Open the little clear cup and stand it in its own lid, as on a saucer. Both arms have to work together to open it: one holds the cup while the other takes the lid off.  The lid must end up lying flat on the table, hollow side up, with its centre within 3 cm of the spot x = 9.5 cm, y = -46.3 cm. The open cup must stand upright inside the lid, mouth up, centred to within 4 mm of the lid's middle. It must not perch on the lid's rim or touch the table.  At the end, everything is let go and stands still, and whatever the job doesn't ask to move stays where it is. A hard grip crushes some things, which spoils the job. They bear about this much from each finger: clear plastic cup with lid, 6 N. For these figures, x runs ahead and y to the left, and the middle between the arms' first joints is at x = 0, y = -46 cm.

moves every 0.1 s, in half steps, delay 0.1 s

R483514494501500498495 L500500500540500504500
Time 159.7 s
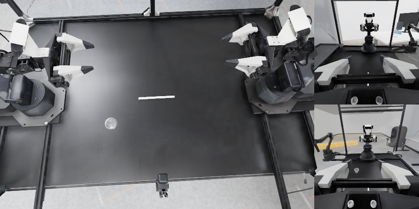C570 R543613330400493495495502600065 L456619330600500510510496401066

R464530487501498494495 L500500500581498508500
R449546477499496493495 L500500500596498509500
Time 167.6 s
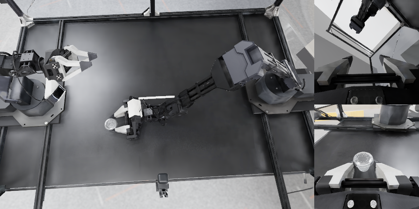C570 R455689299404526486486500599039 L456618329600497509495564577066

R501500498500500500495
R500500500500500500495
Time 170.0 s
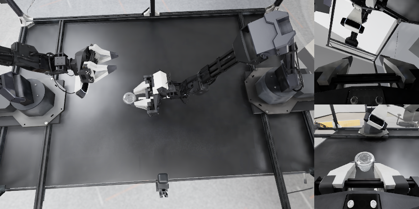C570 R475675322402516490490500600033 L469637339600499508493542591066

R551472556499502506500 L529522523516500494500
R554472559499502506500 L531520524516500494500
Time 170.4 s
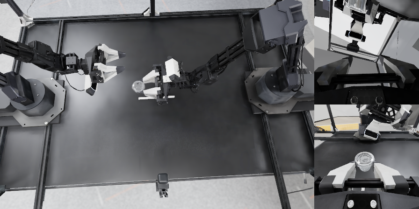C570 R483670332401511491491500600033 L475644343600498507494533594066

R554474557499504506500 L529520523517500497500
R555474556499502506500 L533520525519500498500
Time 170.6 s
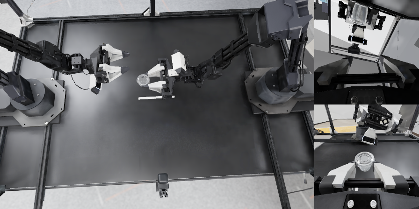C570 R487668338401509493493500600033 L477646345600498507494529595066

R552476554 L531518524517500497500
R551476556497502505500 L534518521520500496500
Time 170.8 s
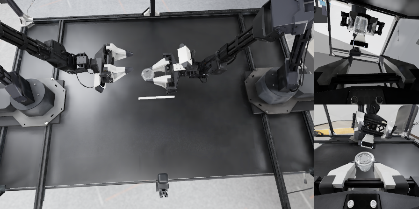C570 R491666343400507493493500600033 L480649347600498507494525597066

R547478549 L534520521520500496500
R542482542498502504500 L532516520518498495500
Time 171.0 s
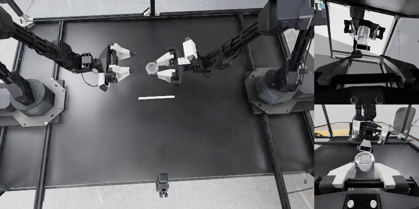C570 R495663347400505494494500600033 L484653348600498507494519598066

R530484530 L532510517516498494500
R521486517499502502500 L529504514515500496500
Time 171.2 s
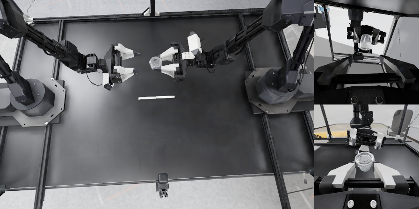C570 R497662351400503495495500600033 L486655350600497507494515599066

R514488509 L526500510513500495500
R512492508497500501500 L522496509512500494500
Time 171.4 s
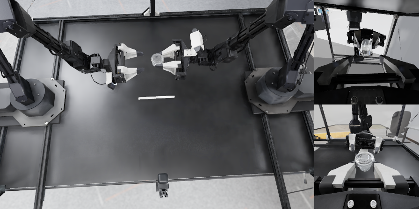C570 R498660352400502495495500600033 L489657351600497507494512599066

R510496507 L517494506509500495500
R510500507 L516490503511500496500
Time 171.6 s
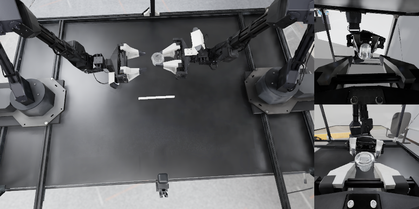C570 R498659353400502495495500600033 L490658351600497507494511599066

R508504502 L517488502513500495500
R507504499 L517490502513500495500
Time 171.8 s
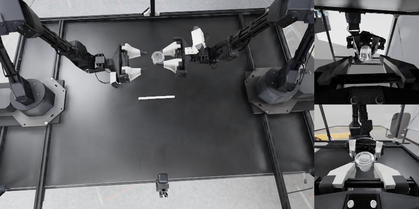C570 R498659353400501495495500600033 L491659352600497507493508599066

R508506497 L518488500512500497500
R508506497 L511486496509500495500
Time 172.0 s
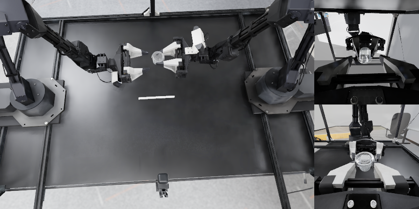C570 R499659353400502495495500600033 L493659353600497507493505600066

R505504498 L506484496506500496500
L504482495504502495500
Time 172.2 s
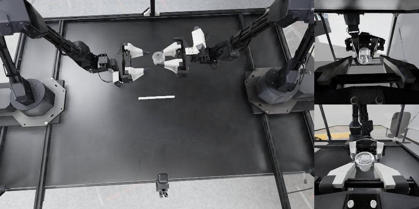C570 R499659353400502495495501600033 L493660352600497507493504600066

L504480495504502495500
L502482496504500495500
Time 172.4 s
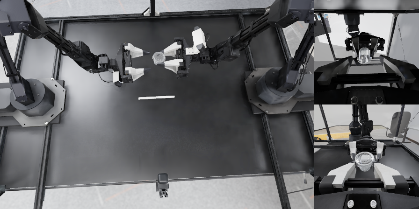C570 R499659353400502495495501600033 L493659352600497507493504600066

L502482496
L502484496
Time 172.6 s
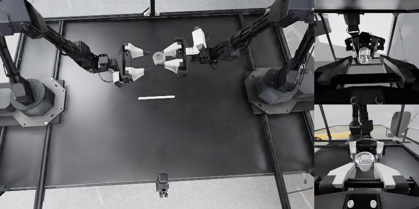C570 R499659353400502495495501600033 L493659352600497507493504600066

L501484498
L500486500
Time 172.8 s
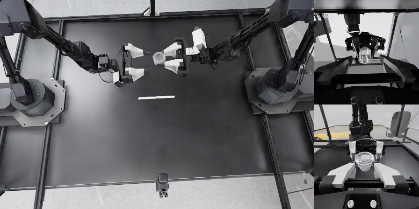C570 R499659353400502495495501600033 L494659352600496507493503600066

L500490500
L500494500
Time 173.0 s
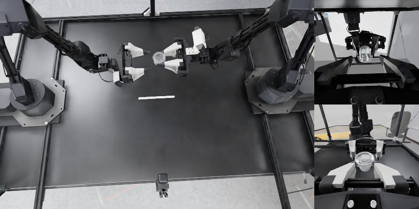C570 R499659353400502495495501600033 L494658352600495507493503600066

hold
hold
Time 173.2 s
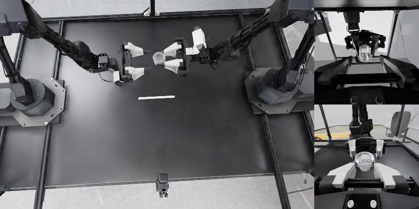C570 R499659353400502495495501600033 L494657352600495507493503600066

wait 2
L514496498500502500495
L527492500500500500495
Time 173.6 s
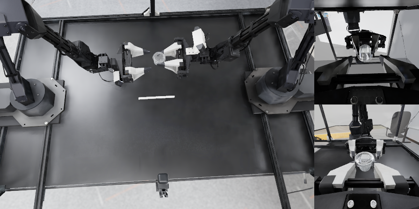C570 R499659353400502495495501600033 L494657352600495507494502600065

L530492499499500502495
L527494500499500502495
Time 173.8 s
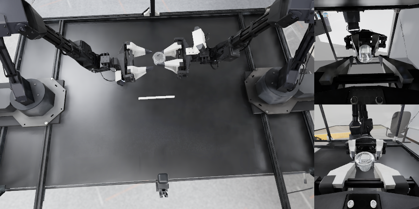C570 R499659353400502495495501600033 L497656352600495506494502600061

L526496501497500501495
L522496504498500499495
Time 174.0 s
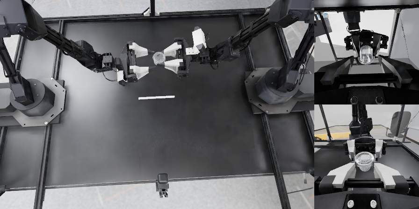C570 R499659353400502495495501600033 L499656352600495506494501600057

L521498503
L516504503
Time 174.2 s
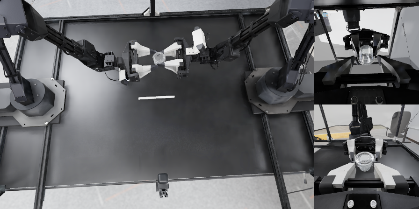C570 R499659353400502495495501600033 L500654352600494506494501600055

L517508502
L517512502
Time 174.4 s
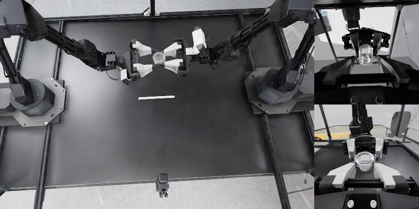C570 R499659353400502495495501600033 L502654352600493506494501600055

L513512502
L508514502
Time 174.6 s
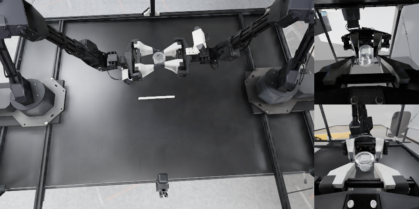C570 R499659353400502495495501600033 L503654352600493506494501600055

L505514503
L505514503496500505495
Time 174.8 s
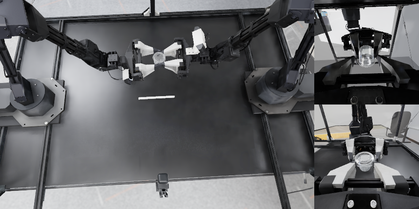C570 R499659353400502495495501600033 L503654352600493506494501600055

L504514502496500505495
L504512502496500503495
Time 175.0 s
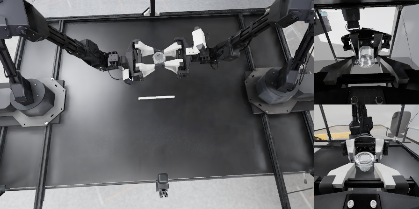C570 R499659353400502495495501600033 L503654352600494506494501600051

L502510501497500501495
L502506501499500502495
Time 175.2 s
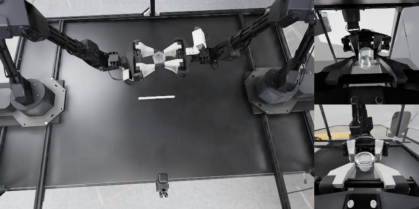C570 R499659353400502495495501600033 L504655352600495506494502600048

L500502500500500500495
hold
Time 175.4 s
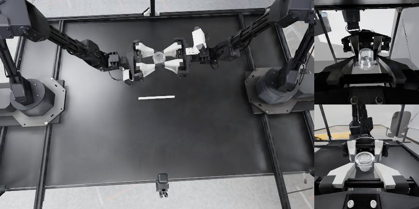C570 R499659353400503495495501600033 L504655352600495506494502600047

hold
L500500500500500500508
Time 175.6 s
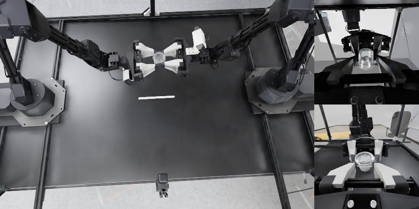C570 R499659353400503495495501600033 L504655352600495506494502600047

hold
hold
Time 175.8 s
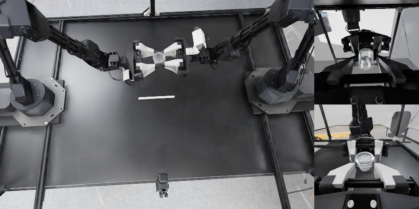C570 R499659353400503495495501600033 L504655352600495506494502600047

hold
L502496501
L503490499
L502484501
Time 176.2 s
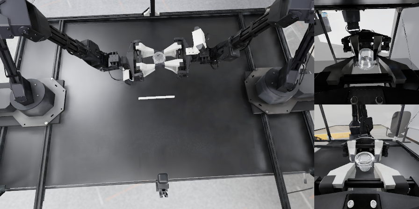C570 R500660353400503495495501600033 L504655352600495506494502600047

L503476499
R498508499501500498500 L503468499
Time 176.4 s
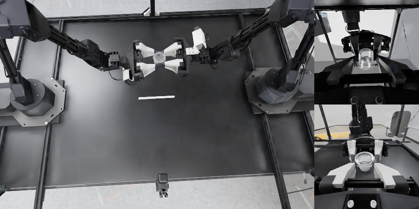C570 R500660353400503495495501600033 L504655352600496507494503600047

R497518501501500494500 L501464498
R508536502501500489500 L496462498
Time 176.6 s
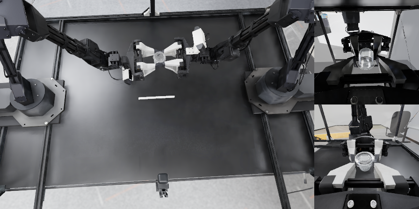C570 R500660353400503495495501600033 L504654352600497507493503600047

R516552503502500486500 L493468497
R533564500502500483500 L493476497454502493500
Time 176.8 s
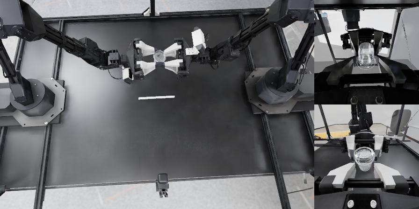C570 R500663353400506495495500600033 L504652352600496506494503600047

R547568503501500480500 L492482498406504492500
R554568504500500482500 L492488498381506494500
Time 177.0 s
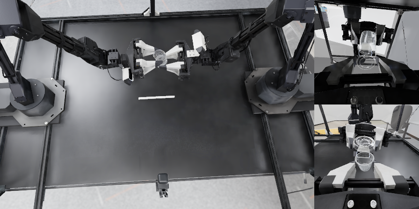C570 R503667353401511495495500600033 L504651353600495506495530595047

R554570504501500480500 L495488497377506492500
R543566499500500482500 L495490497377504492500
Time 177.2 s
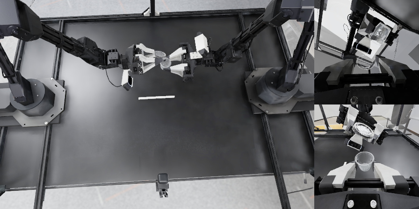C570 R508672354401515496496500600033 L504650353600496507498566576047

R532564498500500482500 L493490497376504491500
R522554495501500485500 L493490497376506491500
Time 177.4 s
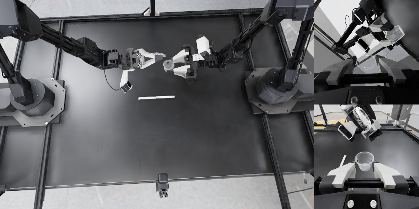C570 R510677354402519496496500600033 L504650353600496507501590544047

R517548497501500485500 L494490499376506491500
R512534499499500488500 L494490499375506493500
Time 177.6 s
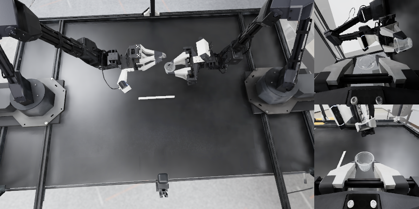C570 R511680354403522496496500600033 L504651353600496507504600504047

R510524498500500491500 L494490499375504493500
R508518497499500493500 L494488499375504493500
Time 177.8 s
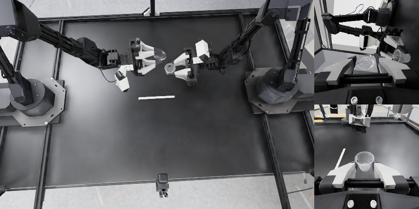C570 R511681354403524496496500600033 L504651354600497507506593464047

R508516497 L494490499376504491500
R508514497 L491508500411502499500
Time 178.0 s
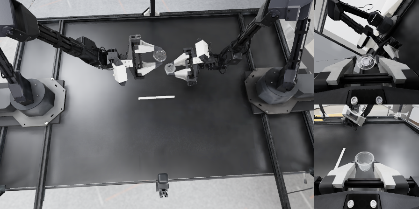C570 R511681354403524496496500600033 L504651354600497508507571430047

R507514499 L491526500446500507500
R505512498 L488552501463500513500
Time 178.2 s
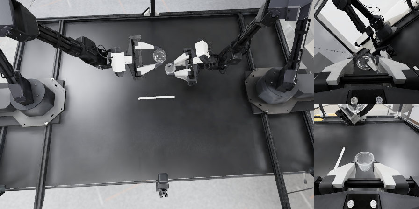C570 R511682354403525496496500600033 L504653353600499507506556417047

R504508500 L486576502463498518500
R503504499 L484590501459498520500
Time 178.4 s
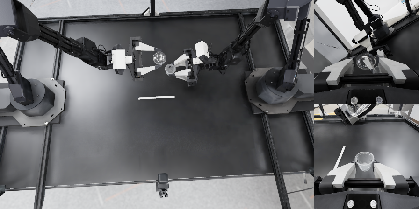C570 R512682354403526496496500600033 L503658353600504507504546411047

R503504499 L482592505458496522500
L483588507461494521500
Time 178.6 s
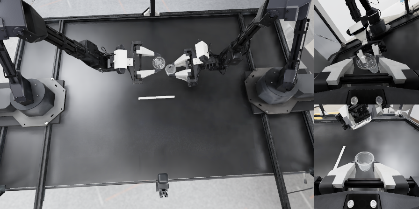C570 R512683354404526496496500600033 L503666353599511506502534406047

L483580507466492519500
L486562506473494514500
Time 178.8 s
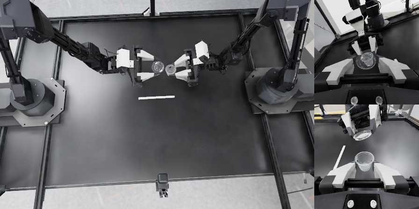C570 R512683354404526496496500600033 L502673353598517506502523403047

L488550506479494512500
L490540506482494509500
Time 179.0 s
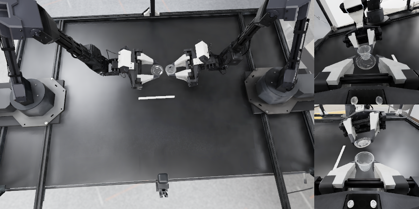C570 R512683354404526496496500600033 L501678353597521506503516401047

L492534507485496508500
L494526508488496506500
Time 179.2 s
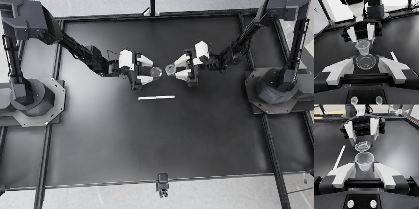C570 R512683354404526496496500600033 L500682352597524506504511401047

L494520508491496505500
L494516508490496506500
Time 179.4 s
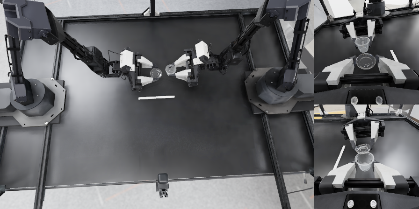C570 R512683354404526496496500600033 L500684352596526506504508400047

L496516509488494506500
L497516507488494507500
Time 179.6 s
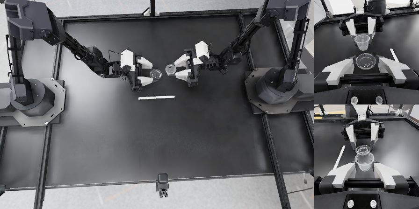C570 R512683354404526496496500600033 L500685352596528506505504400047

L494518508486494506500
L497510507491496505500
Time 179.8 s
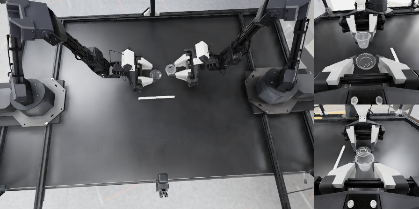C570 R512683354404526496496500600033 L500687353595530506507499400047

L497504505
L497500507
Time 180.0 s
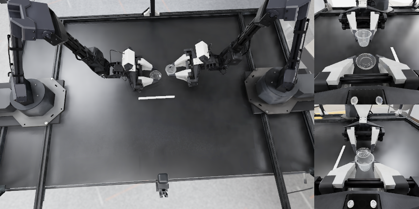C570 R512683354404526496496500600033 L500687353595531506507498400047

L497498507
L497498505
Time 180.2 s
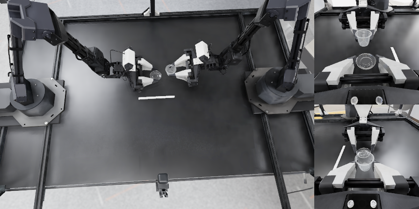C570 R512683354404526496496500600033 L500688353595531506507498400047

L497498505
L497498505
L498498504
